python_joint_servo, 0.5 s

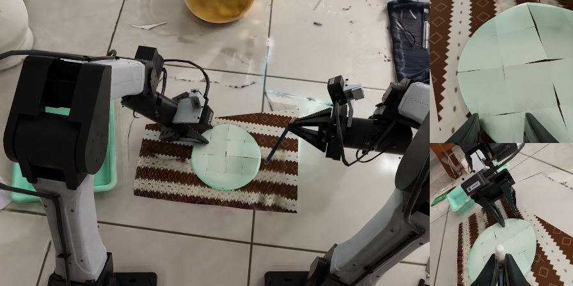R joints -26 112 61 -75 -72 -97, 292 -163 124, 26 94 -24, 80 -35 -48, 7. L joints -10 123 71 -42 51 97, 326 12 19, -16 -76 -63, -97 24 -4, 34. Camera 3 1 718, 39 -1 -92, -1 -100 1
right.servo_j([-0.450, 1.947, 1.065, -1.312, -1.264, -1.699])
right.gripper.move(0.007)
left.servo_j([-0.167, 2.148, 1.246, -0.729, 0.891, 1.693])
left.gripper.move(0.034)

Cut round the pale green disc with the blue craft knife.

right.servo_j([-0.390, 1.961, 1.073, -1.360, -1.196, -1.696])
right.gripper.move(0.000)
left.servo_j([-0.168, 2.187, 1.227, -0.724, 0.812, 1.694])
left.gripper.move(0.035)
